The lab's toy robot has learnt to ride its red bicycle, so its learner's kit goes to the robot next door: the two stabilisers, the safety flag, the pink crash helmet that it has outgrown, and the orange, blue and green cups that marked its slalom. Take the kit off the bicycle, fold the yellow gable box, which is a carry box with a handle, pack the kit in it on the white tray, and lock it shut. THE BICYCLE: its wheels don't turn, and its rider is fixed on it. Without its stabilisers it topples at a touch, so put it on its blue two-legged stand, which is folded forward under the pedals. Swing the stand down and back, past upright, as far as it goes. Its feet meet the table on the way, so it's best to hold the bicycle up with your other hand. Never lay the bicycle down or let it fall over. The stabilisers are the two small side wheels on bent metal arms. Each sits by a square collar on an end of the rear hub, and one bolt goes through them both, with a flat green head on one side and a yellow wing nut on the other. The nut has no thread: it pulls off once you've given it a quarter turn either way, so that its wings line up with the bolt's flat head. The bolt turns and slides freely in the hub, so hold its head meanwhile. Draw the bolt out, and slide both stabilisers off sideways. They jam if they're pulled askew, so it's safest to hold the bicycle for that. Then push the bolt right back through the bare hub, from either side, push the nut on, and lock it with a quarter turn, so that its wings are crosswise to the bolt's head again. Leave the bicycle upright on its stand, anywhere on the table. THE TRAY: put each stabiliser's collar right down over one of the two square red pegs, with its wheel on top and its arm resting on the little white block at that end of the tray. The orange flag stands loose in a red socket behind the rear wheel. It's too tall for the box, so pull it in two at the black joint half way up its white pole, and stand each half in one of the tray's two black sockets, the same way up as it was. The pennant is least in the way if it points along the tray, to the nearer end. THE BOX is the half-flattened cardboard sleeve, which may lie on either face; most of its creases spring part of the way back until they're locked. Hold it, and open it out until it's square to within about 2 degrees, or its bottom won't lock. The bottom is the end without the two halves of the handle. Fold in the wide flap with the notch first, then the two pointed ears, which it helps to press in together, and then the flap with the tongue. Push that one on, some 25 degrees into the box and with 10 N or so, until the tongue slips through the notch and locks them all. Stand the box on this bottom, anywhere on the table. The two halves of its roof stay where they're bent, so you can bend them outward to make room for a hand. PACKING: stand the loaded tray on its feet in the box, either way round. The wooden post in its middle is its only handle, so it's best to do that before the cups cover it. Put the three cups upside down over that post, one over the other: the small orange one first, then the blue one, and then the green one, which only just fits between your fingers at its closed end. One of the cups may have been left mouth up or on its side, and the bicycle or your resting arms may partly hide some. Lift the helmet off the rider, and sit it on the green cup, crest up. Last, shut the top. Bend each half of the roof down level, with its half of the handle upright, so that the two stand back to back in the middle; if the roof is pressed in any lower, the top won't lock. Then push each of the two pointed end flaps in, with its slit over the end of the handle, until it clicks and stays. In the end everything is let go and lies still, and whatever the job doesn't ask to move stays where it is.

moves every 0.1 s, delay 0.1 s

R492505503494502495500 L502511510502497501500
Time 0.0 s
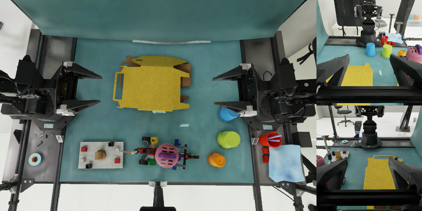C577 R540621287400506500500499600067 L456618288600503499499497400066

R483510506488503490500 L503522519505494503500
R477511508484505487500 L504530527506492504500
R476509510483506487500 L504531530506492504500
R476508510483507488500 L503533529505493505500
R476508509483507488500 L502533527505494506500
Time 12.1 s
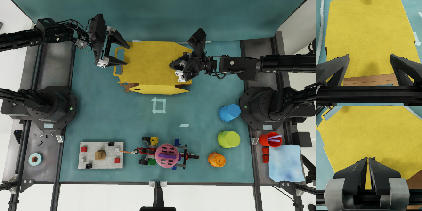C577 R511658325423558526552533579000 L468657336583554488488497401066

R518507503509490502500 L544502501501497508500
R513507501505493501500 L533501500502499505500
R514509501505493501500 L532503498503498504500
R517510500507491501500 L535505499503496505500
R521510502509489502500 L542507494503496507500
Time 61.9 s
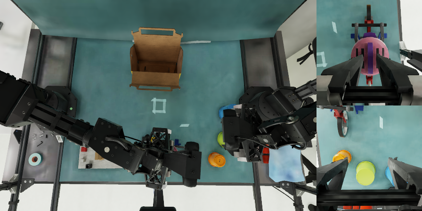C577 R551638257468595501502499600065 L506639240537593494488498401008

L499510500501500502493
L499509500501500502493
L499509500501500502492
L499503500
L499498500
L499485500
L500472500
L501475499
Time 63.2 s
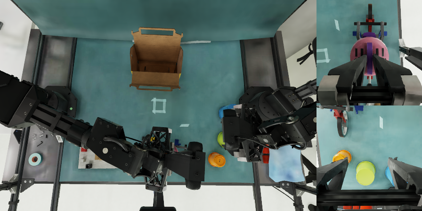C577 R551638257468595501502499600065 L506633241535594495489499401008

hold
hold
hold
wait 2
L491498511499504501492
L482497523497509502492
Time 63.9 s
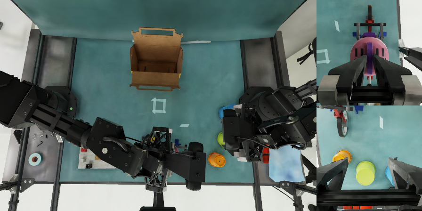C577 R551638257468595501502499600065 L506633240534594494486499401008

L475493533496511502492
L480492528497507501492
R499500500 L480498526497507502492
R498501499 L476503525496510502492
R498501499 L471506529496511503492
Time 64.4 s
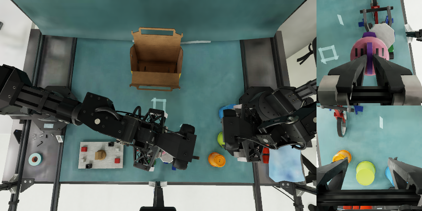C577 R551638256468595501502499600065 L498634252529595486469495405008

R498500499 L480503525497506501492
R492501497501501497500 L480508524497505502492
R487501495501502495500 L477513523497508502492
R483502495501503494500 L473516526496510503492
R488501498501503496500 L480510521497506502492
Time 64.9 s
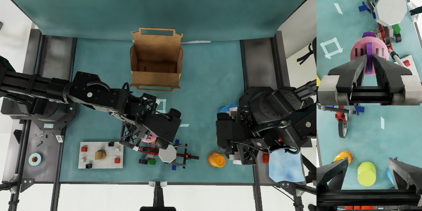C577 R547639254473596503503498600065 L489638263523595479456491411008

R488501498501502496500 L479511521497505502492
R486501496501502495500 L476514521496507501492
R483502495501503494500 L472518524496509502492
R488501497501502496500 L480513520497505502492
R488500498500502497500 L478513519497505502492
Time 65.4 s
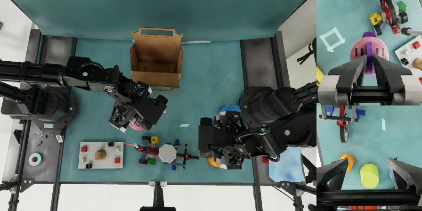C577 R541640252480598505506496600065 L481644274519595474447488416008

R485500497500502496500 L474514519496508501492
R482501496500503496500 L469517523495509501492
R488500498500502497500 L478512518496504501492
R488500497500502497500 L478514517497504501492
R486499496500502497500 L474516517497508500492
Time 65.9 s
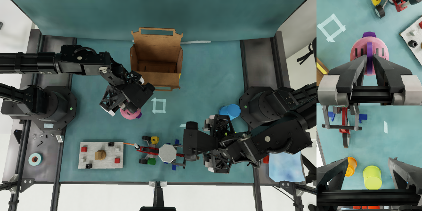C577 R535641250485599506508495600065 L472649283516594470437486424008

R482501495500502496500 L469520521497509501492
R488500497500502497500 L477514517497504501492
R488499498499502497500 L478517515497504501492
R486499497499502497500 L476521516498507500492
R483500496499502497500 L472525520498508500492
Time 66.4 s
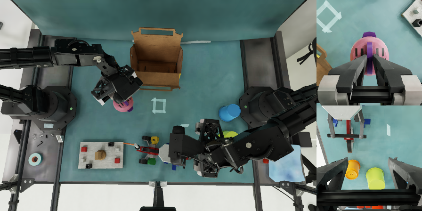C577 R529642247491599506509495599065 L463656292513594467427486434008

R488498498 L479518515498504501492
R488498498499501498500 L480520515498503500492
R485498496 L479524516498506499492
R483498496499501497500 L476529521499506499492
R488498498 L482522515498503500492
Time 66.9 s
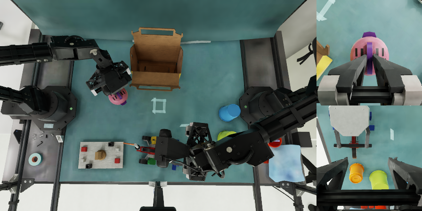C577 R522644245495600506510495599065 L456664302513594467419490442008

R488497498499501499500 L482524514498503500492
R486497497498502499500 L481528516499504500492
R484497496498502498500 L479532520499504499492
R488496498 L482525514
R486496498 L484524510498502501492
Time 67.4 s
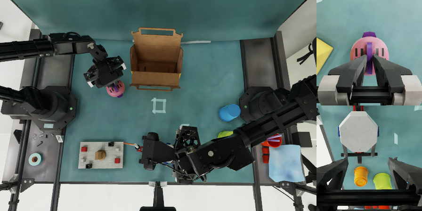C577 R517645243499600505512495599065 L451672311514594469415496448008

R485496497498500500500 L486523506498502501492
R485496497497500499500 L487523505497502501492
R489495498 L488519503
R490495499 L490518498497499502492
R491495499 L492517495497499502492
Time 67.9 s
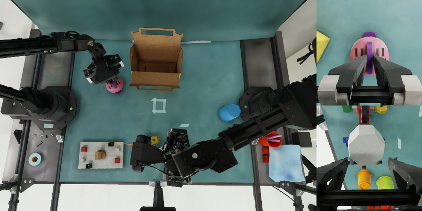C577 R510646241501600503512497599065 L448679316515594470413498451008

R492495499498501500500 L493516494497499502492
R492493499 L493515494497499502492
R492494500 L493515494496499503492
R493493500 L493515493496499503492
R494493500498500500500 L493514493496498503492
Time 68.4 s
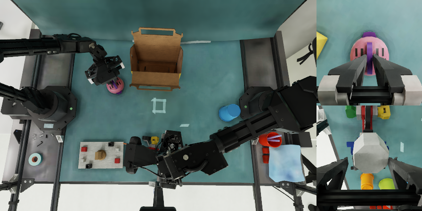C577 R507647239502600502512498599065 L448683317515594470412499452008

R496493501 L493511493497498502492
R499492502 L493508493497499503492
R500492502 L492507493497499503492
R500492502 L492507493497499503492
R500492502 L492507493497499503492
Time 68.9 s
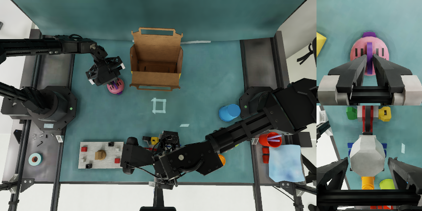C577 R505647239503600501512498599065 L448684317516594470413499451008

R501492502 L492507493497499503492
R501492503 L493507494497499503492
R500493502 L494506494497499503492
R501493501 L493506494497499503492
R501494501 L493506494497500503492
R501494500 L493507494497499503492
R501497500 L493507494497499503492
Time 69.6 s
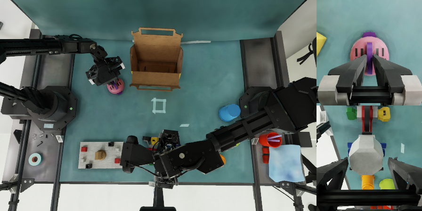C577 R505645239502600500512499599065 L448684317516594470413499451008

L493507493497500503492
L493507493497500503492
L493507494497500503492
L493507493497499503492
R498502499501502500500 L496504495498500502526
R496504497501504500500 L499501498499500500526
R496504497500504500500 L499501498499500500520
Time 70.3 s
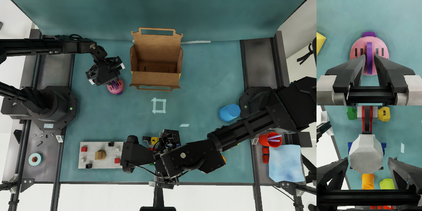C577 R505645239501600500513500599065 L448684317516594469413499451022

R497505497 L498501498
R498516498 L497491501
R498526498 L495481504
R499525498 L495474507
R500520499 L495473508
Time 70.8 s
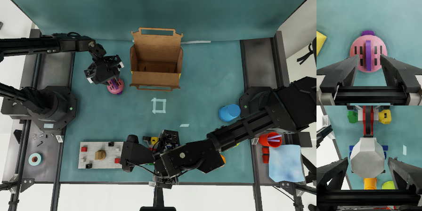C577 R504648239499600500515501599065 L446679318515594469412498452033

R501514499 L497481504500497499500
R501512499 L499489501501497499500
R501510499 L501493495502493496500
R501509499 L502494489502490494500
R501509499501501498460 L502495483503486491500
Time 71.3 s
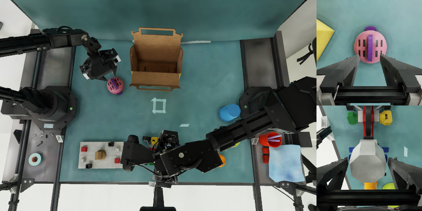C577 R504649239499600499515501599065 L446673319522594473416504445033

R501509499501501498460 L502495478503484489500
R501509499501500498460 L503495475503482486500
R501508499501500498460 L504495474502482485500
R501508500501500498460 L504496474501483485474
R501508500 L504496474500483485474
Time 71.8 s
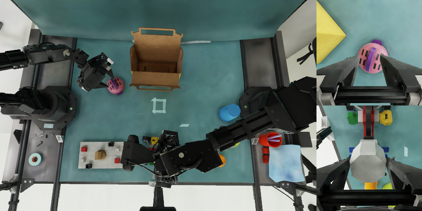C577 R504649239499600499515501599058 L448669311547587488436524427022

R501508500 L503495473498484484485
R501508500 L504495472497485483500
R501508500 L504495471494485483500
R501508500 L504495470493486483500
R501508500 L503495468490488484500
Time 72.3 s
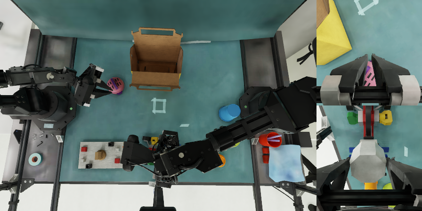C577 R504649239499600499515501599058 L451665299571570498463535414005

R501508500 L504494467489489484500
R501499500 L504494466486489485500
R501490500 L504494465485490486500
R501491500 L503495465484491490500
R500492499 L502497470485492493500
